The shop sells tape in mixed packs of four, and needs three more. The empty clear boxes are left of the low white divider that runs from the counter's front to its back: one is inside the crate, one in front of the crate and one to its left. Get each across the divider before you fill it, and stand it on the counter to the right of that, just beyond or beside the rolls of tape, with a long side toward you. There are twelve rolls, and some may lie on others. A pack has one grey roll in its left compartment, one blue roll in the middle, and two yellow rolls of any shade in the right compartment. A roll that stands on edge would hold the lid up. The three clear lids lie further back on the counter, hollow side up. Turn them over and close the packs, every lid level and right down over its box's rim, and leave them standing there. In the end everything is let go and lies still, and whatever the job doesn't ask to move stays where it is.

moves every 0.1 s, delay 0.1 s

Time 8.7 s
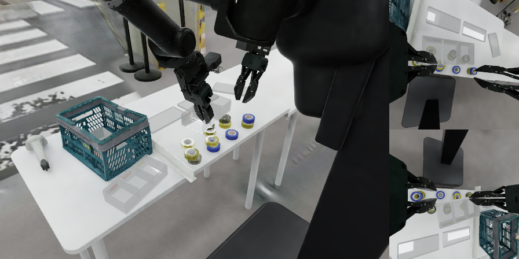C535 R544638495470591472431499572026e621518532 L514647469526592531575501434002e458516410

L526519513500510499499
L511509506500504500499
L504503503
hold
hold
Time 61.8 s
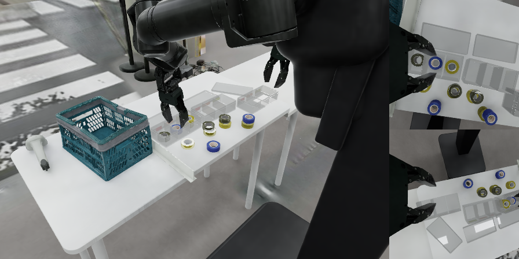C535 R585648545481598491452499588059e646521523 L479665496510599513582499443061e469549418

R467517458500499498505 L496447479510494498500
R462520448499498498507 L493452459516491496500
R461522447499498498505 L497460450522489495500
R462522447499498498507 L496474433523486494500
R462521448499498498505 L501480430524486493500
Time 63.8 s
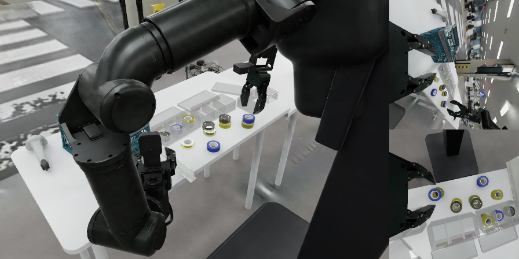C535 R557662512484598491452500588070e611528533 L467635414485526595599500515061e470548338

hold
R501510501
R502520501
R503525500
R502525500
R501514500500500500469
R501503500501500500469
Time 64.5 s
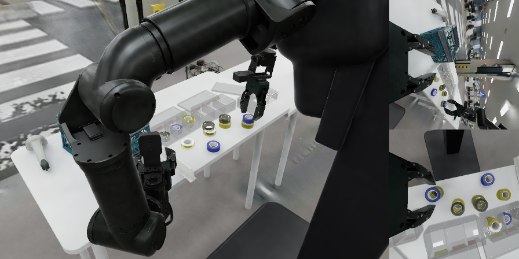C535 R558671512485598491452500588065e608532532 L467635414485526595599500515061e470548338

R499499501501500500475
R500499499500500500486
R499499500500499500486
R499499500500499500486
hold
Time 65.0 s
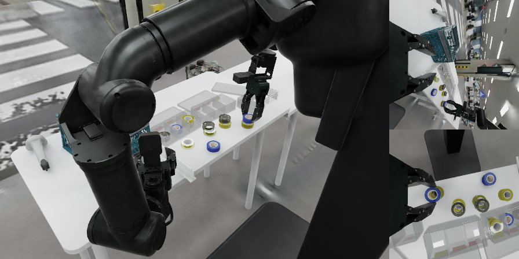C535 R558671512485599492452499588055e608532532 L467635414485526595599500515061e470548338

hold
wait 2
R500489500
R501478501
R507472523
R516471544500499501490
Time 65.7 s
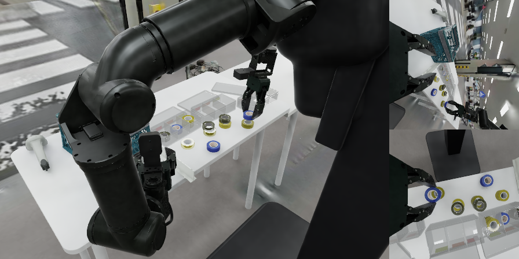C535 R559664514485598491450501587055e612528532 L467635414485526595599500515061e470548338

R523480564501499501490
R525489571
R529495577502500500490
R529497576501499500490
R525506562
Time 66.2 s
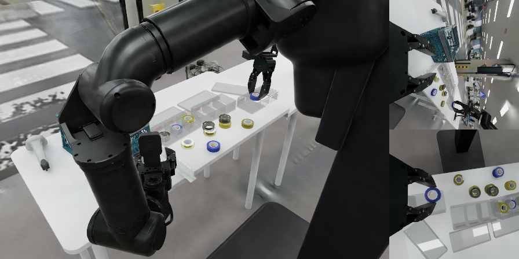C535 R571658547484598489447501585055e623523532 L467635414485526595599500515061e470548338

R520514548502500499490
R512521522
R504522508
R501521499
R502519500
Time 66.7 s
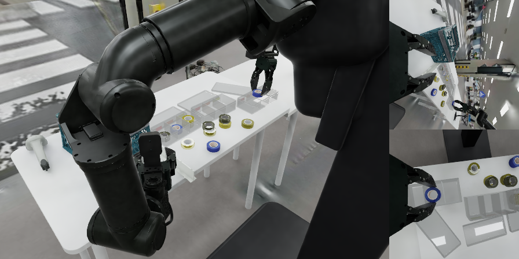C535 R576667559485598491446500584055e620528532 L467635414485526595599500515061e470548338

R502510501500500500514
R501502501500500500506
R500499502
hold
hold
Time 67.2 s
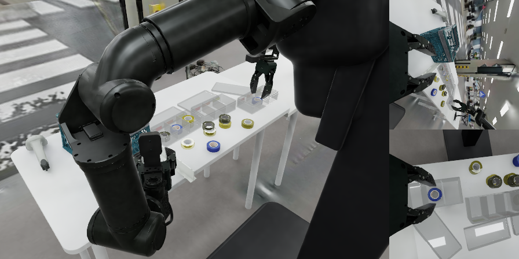C535 R576669559485598491446500584060e619530532 L467635414485526595599500515061e470548338

hold
R500490501
R500480501
R491472493500504501500
R484468485500507501500
R466479468500512501500
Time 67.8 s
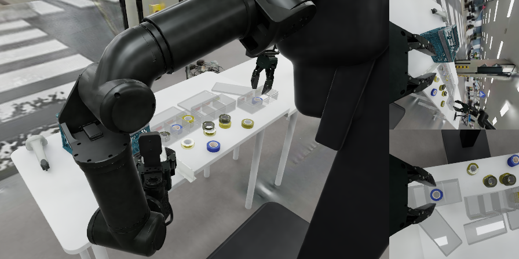C535 R575659556485599492451500587060e621525532 L467635414485526595599500515061e470548338

R453491457500518501500
R448501445498518501506
R450506446499518500506
R452509445499519500507
R451508445499519500505
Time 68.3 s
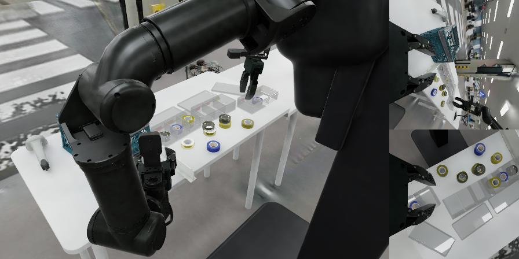C535 R550659534482598499487498599066e611526532 L467635414485526595599500515061e470548338

R454509447499518500505
R454509450499518500500
R467507463499513500500
R478505475499508500500
R491504490500504500500
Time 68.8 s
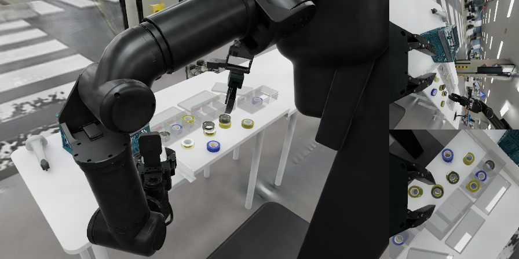C535 R532662514483599503514499599070e596535531 L467635414485526595599500515061e470548338

R496502496
hold
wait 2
R500510501
R500520500
R503526499
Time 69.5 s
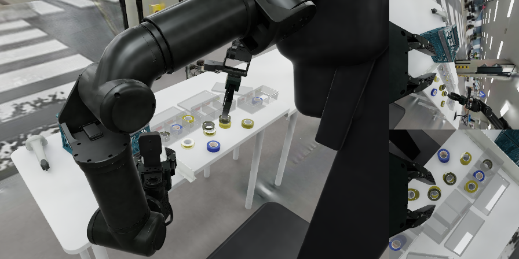C535 R530666513482598503515499599070e594537529 L467635414485526595599500515061e470548338

R504526499
R503515499499501500470
R502504499500501500470
R501500500500500500476
R500500499500500500487
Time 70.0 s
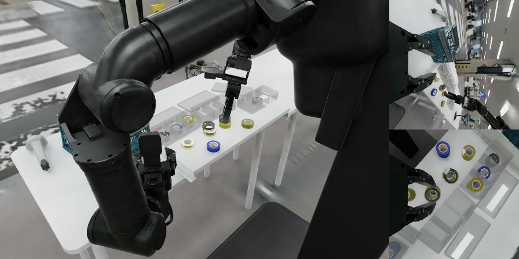C535 R531672513482598503515500599053e592541528 L467635414485526595599500515061e470548338

R500500499500500500487
R501500499500500500487
R501500499
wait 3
R500489500
R501479501
R512471518500490500490
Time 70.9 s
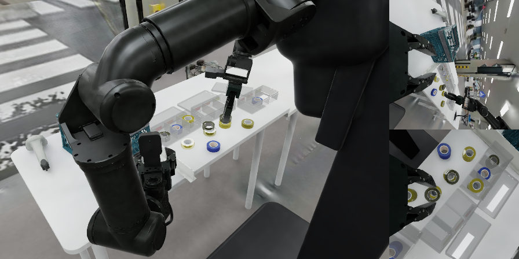C535 R532668513483599503515500599053e595538529 L467635414485526595599500515061e470548338

R525469532500481500490
R539477549501476500490
R545486553501472500490
R552493556501472499490
R551495555501472500490
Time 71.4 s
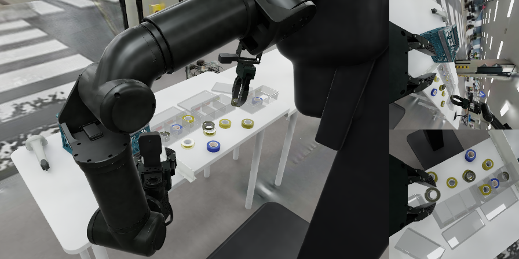C535 R550659533483598494468501595053e608526533 L467635414485526595599500515061e470548338

R541503545501479500490
R532511535501485499490
R516518518501492499490
R508523508
R502521499
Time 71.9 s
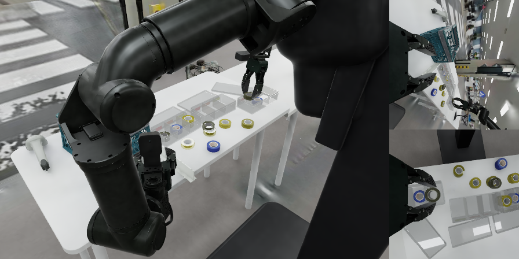C535 R563665547485598491446500584053e615526533 L467635414485526595599500515061e470548338

R501518500
R500509501500500500514
R500502501500500500507
R499498502500500500505
R499499502
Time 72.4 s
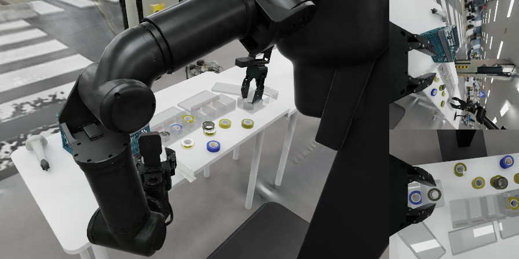C535 R563669546486598490446500584060e612529532 L467635414485526595599500515061e470548338

R499499502
R499499502
R499499502
R499499502
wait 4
R500490500
R500479500
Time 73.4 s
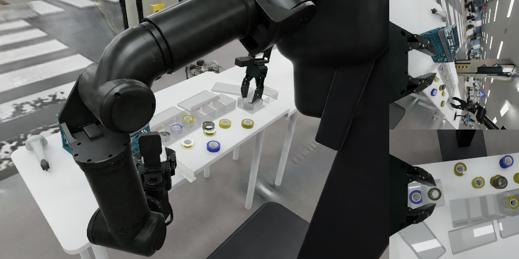C535 R563667547486599491446500584060e613528532 L467635414485526595599500515061e470548338

R497474488
R495473477
R491489452499497501506
R489504437500496501506
R491515426498495500509
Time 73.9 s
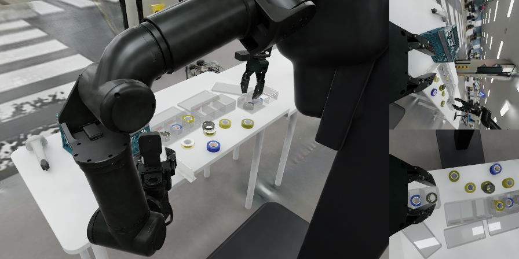C535 R560660533485599492445498584064e615523533 L467635414485526595599500515061e470548338

R491518427498495499507
R494516445498496499506
R497511460498497500500
R500505483
R501502490
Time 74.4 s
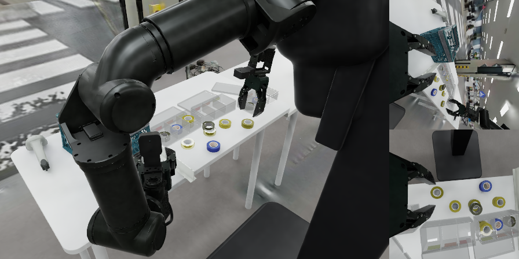C535 R556666510485598490441499581071e607528533 L467635414485526595599500515061e470548338

R501501497
R501501498
R502501498
R502500498
R501500498
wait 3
R501511500
R501521500
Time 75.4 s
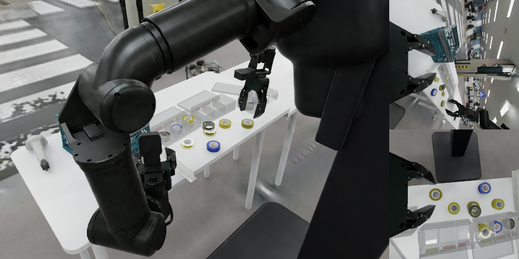C535 R556667509485598490441500580071e606530532 L467635414485526595599500515061e470548338

R501527501
R500528500
R500516501500500500468
R500504501500500499468
R498499502501500500475
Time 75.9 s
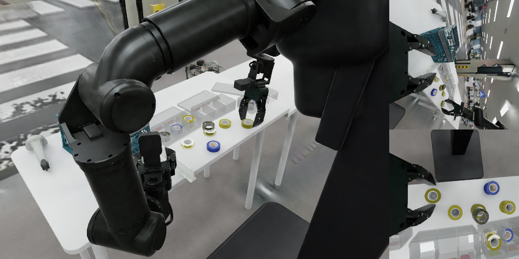C535 R557676509486598489441500580054e603536531 L467635414485526595599500515061e470548338

R498499502501500500487
R498499501500500500486
R499499501500500500486
R498499501
R498499501
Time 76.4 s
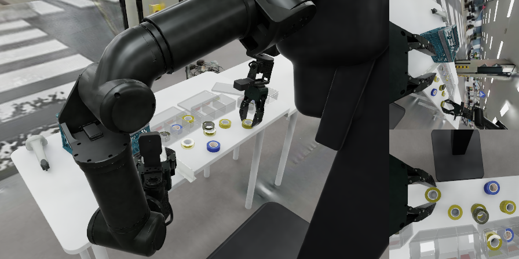C535 R557676509486599490441500581054e603535531 L467635414485526595599500515061e470548338

hold
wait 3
R500491500
R500481501
R506466514
R514457526
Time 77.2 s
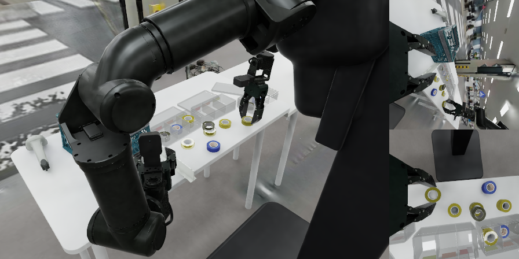C535 R558669510486598489440501580054e607531532 L467635414485526595599500515061e470548338

R521465545501502501490
R527477555
R533490562501503500490
R533496565501504500490
R534499565501504500490
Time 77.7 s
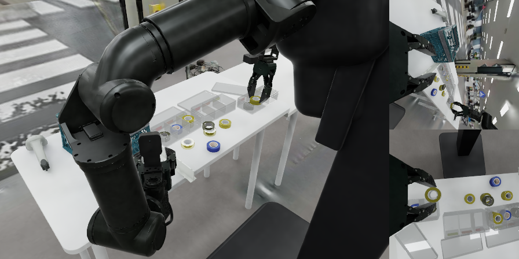C535 R570658536485598489442500582054e623521532 L467635414485526595599500515061e470548338

R535499565501503499490
R536500565501503499490
R536502565501503499490
R531510550
R523516537
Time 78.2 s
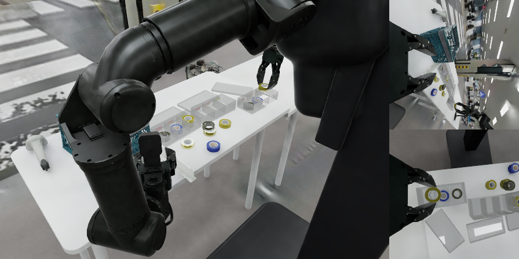C535 R586658567485598491446499584054e627525531 L467635414485526595599500515061e470548338

R513521516
R508524505
R503522498
R503520498
R504511499500501500514
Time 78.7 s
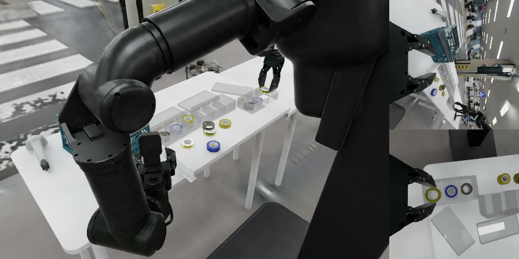C535 R588668571485598491446499584054e622533531 L467635414485526595599500515061e470548338

R503503499500501500506
R502499500
hold
hold
hold
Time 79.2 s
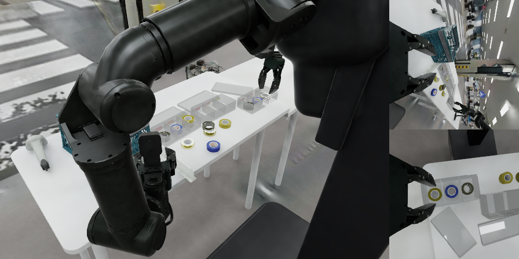C535 R589669570485598491446499584060e622532531 L467635414485526595599500515061e470548338

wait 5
R500490500
R500479500
R489471492500502500500
R480468483500505501500
R461480465499509502500
R451493454500512501500
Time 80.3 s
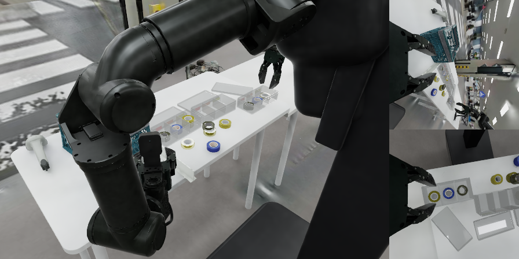C535 R583658564485599493455499589060e625524531 L467635414485526595599500515061e470548338

R446502443499511501505
R446505443499512501505
R449509443499512500506
R450510442498511500500
R450510443498512500505
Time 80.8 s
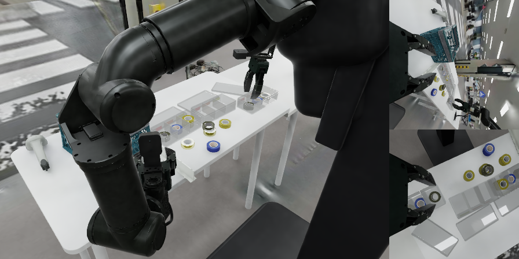C535 R557661538483599497478499597066e613525532 L467635414485526595599500515061e470548338

R450510443499513500500
R450510443499512501500
R452510445499511501500
R465508461499508500500
R476505473499506500500
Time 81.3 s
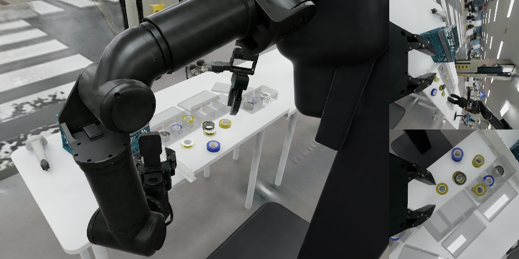C535 R534665512483598500499500600069e596534531 L467635414485526595599500515061e470548338

R489503489500504500500
R496502495
hold
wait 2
R499511501
R499521500
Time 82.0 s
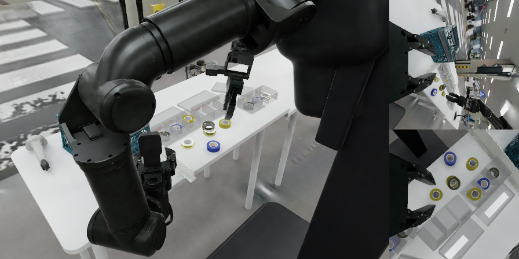C535 R531667510482598501502499600069e592538529 L467635414485526595599500515061e470548338

R502527499
R503529499
R502517499500500500471
R502505499500500500471
R500499500500500500477
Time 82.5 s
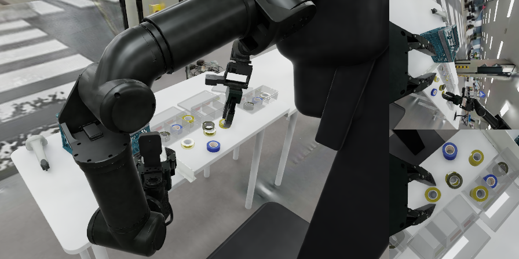C535 R532676510482598501502500600055e589543527 L467635414485526595599500515061e470548338

R500499500500499500486
R500499499500499500486
R500499499500500500486
hold
hold
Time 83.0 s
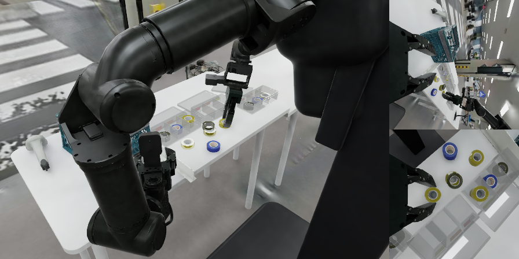C535 R532676510482598501502499600055e590542527 L467635414485526595599500515061e470548338

hold
R500490500
R500481500
R507466511500497500490
R517456522500494500490
R530464539501491501490
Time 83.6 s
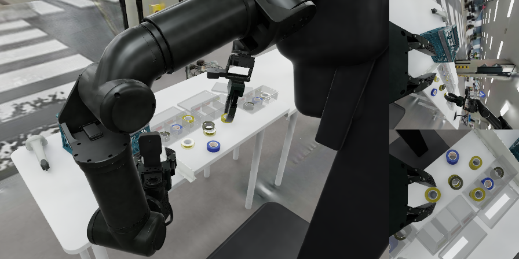C535 R536664513483599500498500600055e596535530 L467635414485526595599500515061e470548338

R539477546500488501490
R549490551500488499490
R548495552501488500490
R547498552501488500490
R549499553501488499490
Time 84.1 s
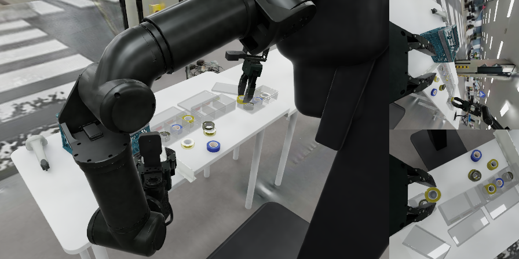C535 R558658537483598495473501596055e615524533 L467635414485526595599500515061e470548338

R548498554501488500490
R549499554501489500490
R550500554501489499490
R550501553501488499490
R540509543501491500490
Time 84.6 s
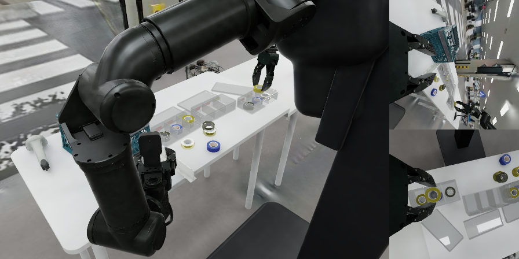C535 R580657562484598491450500587055e625524531 L467635414485526595599500515061e470548338

R533517532501495499490
R518522514500497498490
R507523505
R501521499
R502519500
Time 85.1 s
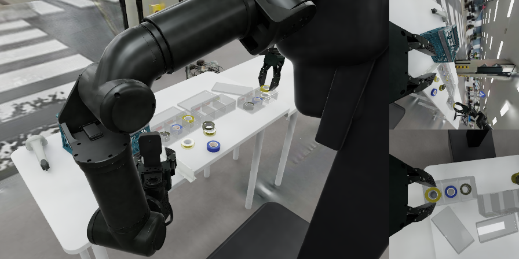C535 R588666570485598491446500584055e623531531 L467635414485526595599500515061e470548338

R502510500500500500514
R501503500500500500506
hold
hold
hold
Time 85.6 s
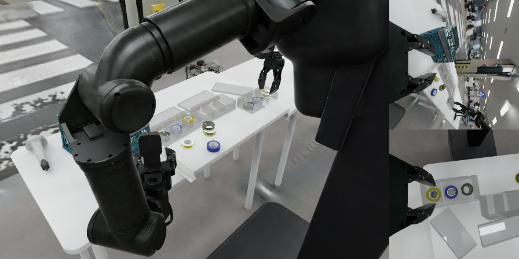C535 R589669570485598490446500584061e622533531 L467635414485526595599500515061e470548338

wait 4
R500488500
R500477499
R487469490500504501500
R475467479500507501500
R456479461500511501500
